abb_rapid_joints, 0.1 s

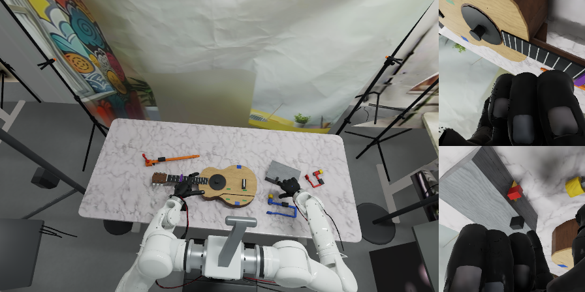R joints -107 -39 89 -103 -60 -21 14, 414 -316 101, -3 44 -90, -99 -13 -3, 54, tips -1 -118 216, 20 -177 206, 12 -122 113, 25 -126 115, 25 -115 98. L joints 122 -62 -88 -124 36 10 -9, 371 158 163, 22 -87 -43, 92 33 -21, 93, tips -58 107 197, -54 228 195, -9 130 109, -4 126 98, 9 126 85. Camera -80 13 1416, 50 3 -87, 7 -100 0
T_ROB_R: MoveAbsJ [-106.6,-38.7,89.2,-102.8,-59.8,-20.8,14.0], vmax, fine, tool0;
T_ROB_R: g_MoveTo 53.6;
T_ROB_R: Set_thumb [-0.8,-118.2,215.7];
T_ROB_R: Set_index [19.8,-176.9,205.9];
T_ROB_R: Set_middle [12.3,-121.8,112.7];
T_ROB_R: Set_ring [25.3,-125.8,114.8];
T_ROB_R: Set_little [25.1,-115.0,98.0];
T_ROB_L: MoveAbsJ [122.2,-62.1,-87.8,-124.1,36.1,10.0,-8.9], vmax, fine, tool0;
T_ROB_L: g_MoveTo 93.0;
T_ROB_L: Set_thumb [-58.4,107.0,196.6];
T_ROB_L: Set_index [-53.7,228.0,195.5];
T_ROB_L: Set_middle [-8.6,130.1,108.9];
T_ROB_L: Set_ring [-3.9,126.4,97.6];
T_ROB_L: Set_little [8.6,125.7,85.1];

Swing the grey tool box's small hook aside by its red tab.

T_ROB_R: MoveAbsJ [-104.4,-38.0,87.5,-100.8,-61.7,-21.9,14.1], vmax, fine, tool0;
T_ROB_R: g_MoveTo 54.8;
